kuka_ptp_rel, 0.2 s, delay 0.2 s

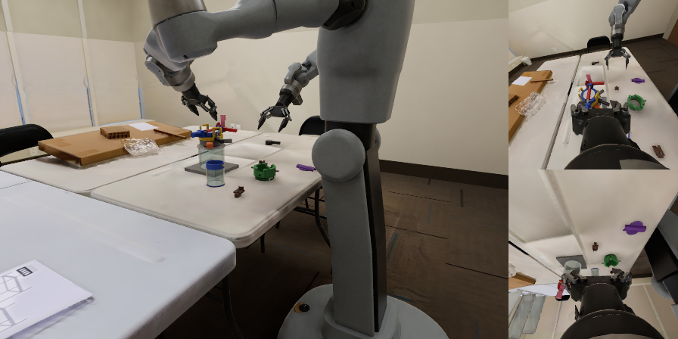R joints 39 18 -110 111 -128 1 34, 361 -166 141, 11 71 -70, -99 16 1, 100. L joints 7 -27 40 -101 -37 18 51, 469 79 219, 13 -74 -66, -99 -3 -17, 77. Camera -246 975 371, 49 -82 -29, -86 -51 0

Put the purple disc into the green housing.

R: PTP_REL {A1 0.33, A2 -1.36, A3 -0.76, A4 1.76, A5 -1.74, A6 1.84, A7 -0.97}
R: GRIP(100.7)
L: PTP_REL {A1 1.62, A2 1.33, A3 -0.27, A4 -1.11, A5 -0.73, A6 -2.66, A7 -1.88}
L: GRIP(77.5)
